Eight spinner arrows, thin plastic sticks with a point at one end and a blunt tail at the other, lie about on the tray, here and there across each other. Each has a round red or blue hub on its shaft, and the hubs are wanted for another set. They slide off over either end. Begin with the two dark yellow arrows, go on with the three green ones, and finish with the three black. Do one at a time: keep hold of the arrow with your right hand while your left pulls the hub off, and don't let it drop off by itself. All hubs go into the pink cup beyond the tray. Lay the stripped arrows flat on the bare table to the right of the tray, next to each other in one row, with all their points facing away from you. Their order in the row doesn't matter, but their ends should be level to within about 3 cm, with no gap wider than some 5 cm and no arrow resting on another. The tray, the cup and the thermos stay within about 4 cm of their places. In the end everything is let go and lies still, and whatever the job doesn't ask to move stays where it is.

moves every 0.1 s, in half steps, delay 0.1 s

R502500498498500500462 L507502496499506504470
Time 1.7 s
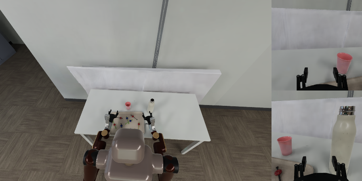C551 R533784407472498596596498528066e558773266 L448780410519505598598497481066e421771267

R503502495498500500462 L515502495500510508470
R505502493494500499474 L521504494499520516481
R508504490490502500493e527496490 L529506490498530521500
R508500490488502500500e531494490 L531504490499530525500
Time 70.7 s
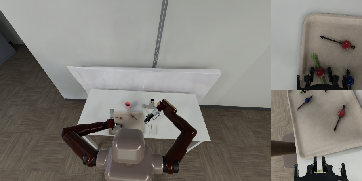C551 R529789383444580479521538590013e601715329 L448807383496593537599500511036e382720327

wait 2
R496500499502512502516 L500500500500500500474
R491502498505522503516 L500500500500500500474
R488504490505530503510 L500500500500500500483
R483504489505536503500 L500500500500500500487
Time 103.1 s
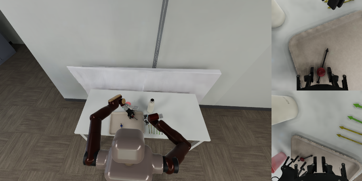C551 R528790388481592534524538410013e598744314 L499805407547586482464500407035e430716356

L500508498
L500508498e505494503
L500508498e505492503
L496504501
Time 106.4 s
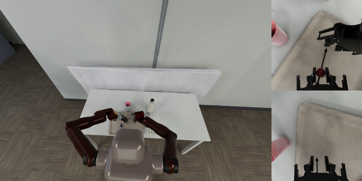C551 R498793395482592534524538410028e575746330 L481794392542586528555500416023e388713336

R487508498e487514495 L503492495
R485510497 L507490496
R485510497 L510488498
R485510499 L512488498
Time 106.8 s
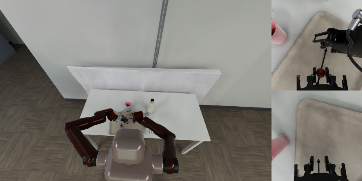C551 R496794395482592534523538410028e573747330 L482793391541587528556500417023e387713336

R491508498 L508490500
R496504499 L502494502
hold
hold
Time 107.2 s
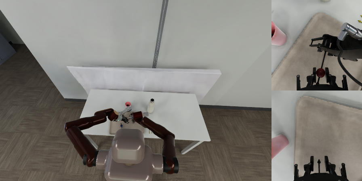C551 R495795395481592534524538410028e572747330 L483792391542586528555500417023e387713336

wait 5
R500500500500500500473
R500500502500500500473
R500500502500500500484
hold
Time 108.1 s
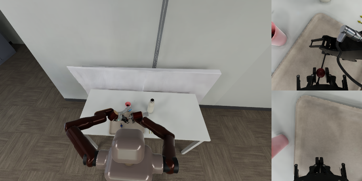C551 R495795395481592534524538410003e571748330 L483792391542586528555500417023e387713335

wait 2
L480498494
L461496488
L446496485
R514504507 L436500485
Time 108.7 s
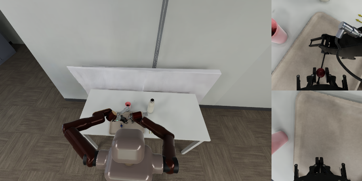C551 R493795394480592533524538411003e571748330 L478791389543586528555500417023e384712332

R535504499500492498498 L452496504500496500490
R553502491501480496498 L471488526500494500490
R569502488503476495498 L490486543500492500490
R567500486502476498498 L504486548500490500490
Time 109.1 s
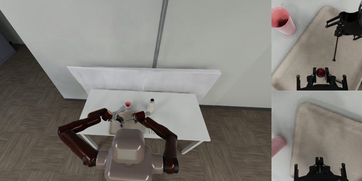C551 R501796394480592532533538413003e578747327 L470789391542586529558500418022e380710328

R571502488502476498498e555504460 L514488546500490500490
R545500493502486498498e531508471 L508494531
R545502489502486498498 L508494531500492502490
R556498486504478497498 L512492538500488502490
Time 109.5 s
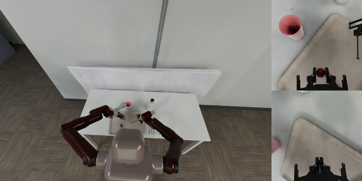C551 R514796391477593530548538421003e589746320 L471787400539586532564500423022e384710333

R575500487503478495498 L517488543500486500490e526514525
R547500490502486498498 L508494529500490500490e515512515
R547500490502486498498e525502470 L510496529500490500490
R556500486502478498498e529498463 L514494538498486500490
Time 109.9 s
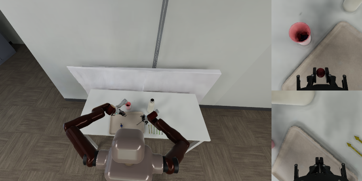C551 R526796389475593528560537429003e598744315 L474785408536586536570500429022e388712337

R573502487501478496498 L517490543500484500490
R547500492502486498498 L510496531500488500490
R547500490502486498498 L510496529500488500490
R556502486502478498498 L512494538500486500490
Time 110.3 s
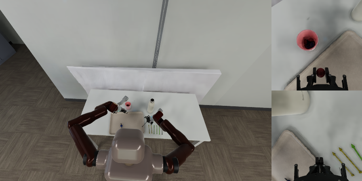C551 R537797387474593525569536437003e603742309 L476783414532586538576500435022e392712341

R573502487501478496498 L517490543500484500490
R549502490500486498498 L510494531500488500490
R549502490502486498498 L512494530500490500490
R559502488502480498498 L512494538500486500490
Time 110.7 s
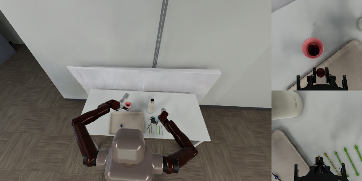C551 R548797385473594523578535448003e606743303 L478782421528587541582500443022e398713345

R575502487501478496498 L515490544500484500490
R549502492500486498498 L508494531500488500490
R549504492502488498498 L510496529500488500490
R555504489502480500498e520482480 L508500531500486500490
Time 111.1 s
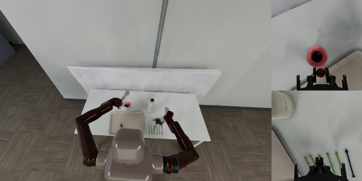C551 R560797383473594520586533460003e607744298 L480781428524587543587500451022e404713348

R575504487501478496498 L513500534502484500490
R549502492499486496498 L506502521500490500490
R542506494501484496498 L509510516498492498490
R543510491502476498498e520468496 L506514519500488500490
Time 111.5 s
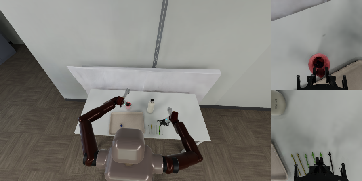C551 R572799380472595517591531473003e611740295 L482780434520587546591500459022e409714351

R547512492501480496498e520466496 L508514517500488500490
R534506497501488496498 L506510509
R518510498502486498498 L503512505
R514514499502484498498 L503516504500496500490
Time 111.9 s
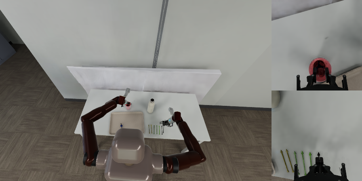C551 R579801379472595514594530486003e614735295 L483782437518586547594500465022e413715352

R516514497501484496498 L503518504
R516510497501486496498 L502516502
R510506498500492498498 L500512500498498500490
R504508501 L500514498
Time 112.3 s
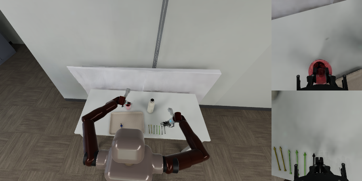C551 R582804378472595512596528497003e617728296 L483784438517587547594500467022e414716353

R500510502 L502516500
R498512500e504484507 L502520500
R498516498e506480507 L502520498
R504506501 L499514496
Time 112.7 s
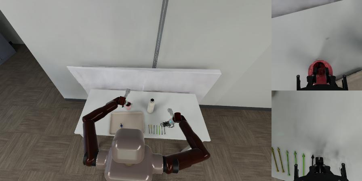C551 R582807378472595511596528497003e617726297 L484787438517587547594499467022e415717353

L500508498
L500506498
L500506498
L500506498
L500506498
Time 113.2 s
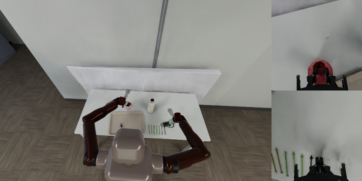C551 R582807378473595511596528497003e617725298 L484787438517587547594499467022e415717353

hold
hold
hold
hold
R500500500500498500514 L500500500500500500514
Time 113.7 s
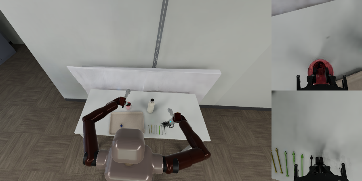C551 R582807379472595511596528497003e617725298 L483788437517587547594500467022e415717353

R500500500500498500510 L500500500500500500505
R500500500500500500507
hold
hold
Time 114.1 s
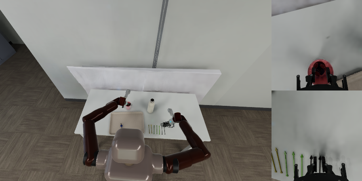C551 R582807378472595511596528497013e618725298 L483788437517587547594500467028e415717353

hold
hold
R498478498 L500474500
R496454499 L500448498
R473454497506500499500 L492456473
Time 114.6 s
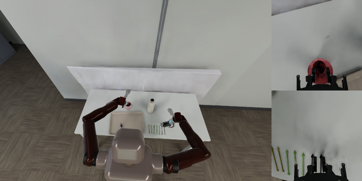C551 R581804378472595511596528497013e618724297 L483786437516587546594500467027e414717352

R450468494510502500500 L485482446
R442480487508500500500e508476490 L485500438
R444486485510502500500e509478486 L487508437498500500500
R440486486516504501500 L484514434
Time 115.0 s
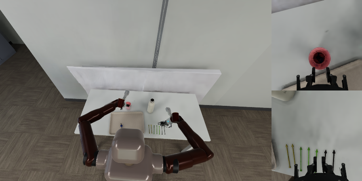C551 R571797378473594519596528496013e620720295 L480782426516587547595500468027e405716348

R436490485517504503500 L484516434496498501500e464524473
R437494480519504502500 L484520432e466524472
R435492481523506501500 L486518431496498499500
R434492479521506502500 L482518432494498501500
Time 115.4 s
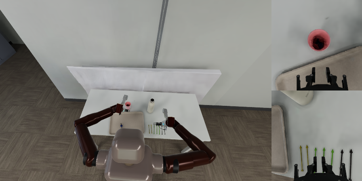C551 R560795377473590534595530496013e621719291 L477786414515588545595500470027e399719344

R434494479521504504500 L482518432494498501500
R432494479521506504500 L482520430494498501500
R434496477519506504500 L482520432494498501500
R432494479521506504500 L482520432494498501500
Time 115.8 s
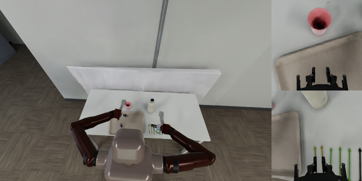C551 R547792375474582551595532496013e621721289 L473789401513590542596500472027e393720339

R437494480523508503500 L482520430494498501500
R440498478519504504500 L484520440
R449500478519504504500 L487520448494498501500
R458498484521508504500 L487520456495498503500
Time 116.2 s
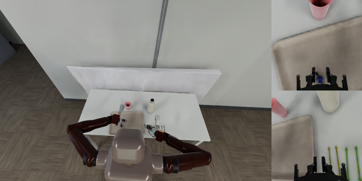C551 R536790373476571566594535498013e619727290 L470793389512591540596499473027e388721334

R461502481517506505500e480546494 L490516463496498503500
R476506484507502503500e488530492 L494508479
R483506489504502501500 L495510485e496488501
R483498497511504502500 L493514487498500500500e496486501
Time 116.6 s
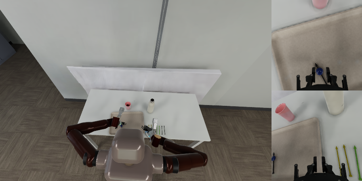C551 R530789371477562575593536498013e616734290 L468796382510592538597500474027e387722332

R480502490509504502500 L493512487
R486506491506504501500 L496508489498498500500
R493506493 L496506493
R493506493502500500500 L497508496
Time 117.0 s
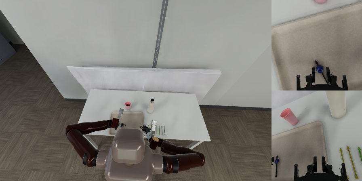C551 R527788371478557579593537499013e614738290 L468798380510593537597500475027e386721332

R491502496 L498512498
R489502494502502502500 L498516498
R491502496 L497514496e503490505
R495506495 L500506498e501488506
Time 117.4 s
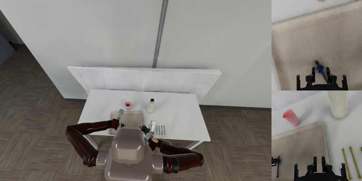C551 R525788370478554581593538499013e613740290 L467801379510593536597500475027e386721332

R500504498
hold
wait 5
L500506500500500500509
L500512502500500500509
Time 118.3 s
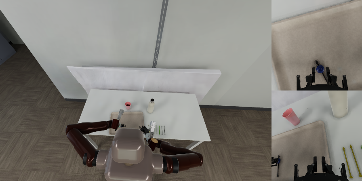C551 R525789370479555581593538499013e612740290 L467801380509593536597500475029e387720333

L500510500500500500506
L500512498
L502514498
L502512498
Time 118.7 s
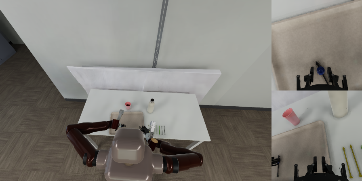C551 R525789370479555581593538499013e612740290 L467804380509593537597500475035e387721333

L502512498
L500516498e504494507
L500512498e504490507
L498506500
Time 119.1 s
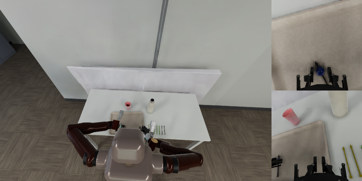C551 R525789370479555581593538499013e612740290 L467806380509593536597500475035e388721334

L500504500
L500506500
L502506500
L502506498
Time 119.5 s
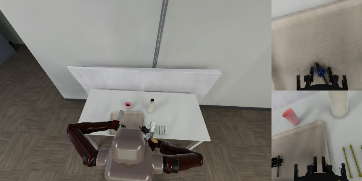C551 R525789370479555581593538499013e612740290 L467807380509593537597500475035e388720334

L502506498
L500504498
L500500500
hold
hold
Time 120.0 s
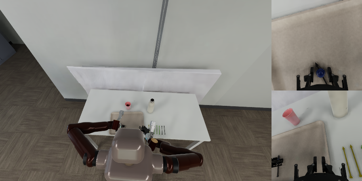C551 R525789370479555581593538499013e612740290 L467807380509592537597500475035e388720334

hold
hold
R491500498500500500516 L500500500500500500474
R485502497500500500516 L500500500500500500474
R474502495500500500510 L500500500500500500484
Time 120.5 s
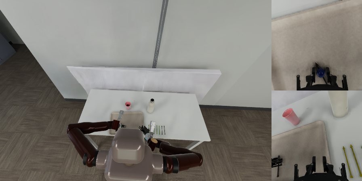C551 R524789370479555581593538498022e611742291 L467807380509593537597500475025e388720334

R468502494 L500500500500500500486
R457502490 L500488500500500500486
R455504491 L500476500500500500486
R451504490 L524462509502504500490
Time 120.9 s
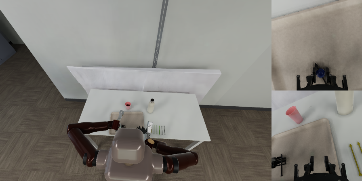C551 R517789368479555581593538498028e606747293 L467806380509593536597500475024e388720335

R449504488 L548454515502508500490
R466502493e470534492 L537468513502506500490
R473504495e472530485 L540478516502508500490
R471504496 L555482517500514500490e538488535
